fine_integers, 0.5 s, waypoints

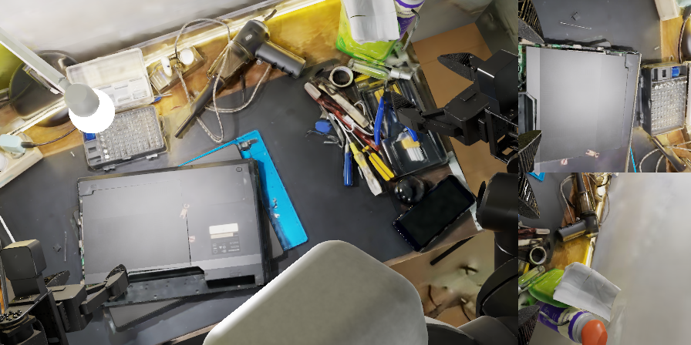R 376 -350 246, 79 18 -59, 23 -97 1, 92. L 310 253 120, 38 -32 -87, -31 -93 20, 92. Camera 159 16 1155, 18 -8 -98, -40 -91 0
37572,-34991,24635,-26989,-3194,-13759,9240,31027,25303,11974,27740,-3722,6301,9240

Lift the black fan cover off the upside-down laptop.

37572,-34991,24635,-26989,-3194,-13759,9240,29804,25477,11535,27933,-3582,5836,9240
